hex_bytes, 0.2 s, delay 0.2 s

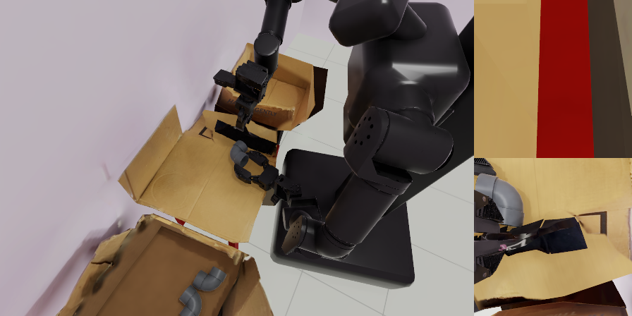R 24 813 639, -9 99 4, 52 2 86, 9. L 17 909 541, -76 9 65, -65 0 -76, 58. Camera 1031, 0 86 52, 100 0 0

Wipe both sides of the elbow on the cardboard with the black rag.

7076918747E48157F3FFF8007F9801800800800CC0
